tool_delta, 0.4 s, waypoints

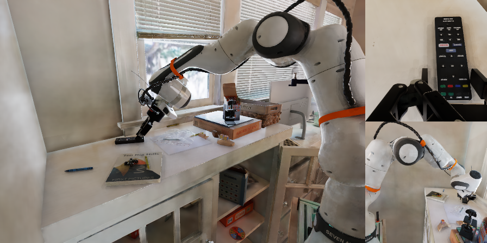R -218 305 784, -64 76 -13, -16 4 99, 60. Camera 332, -1 29 96, 100 2 0

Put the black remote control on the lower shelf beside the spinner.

R499505511498499497496
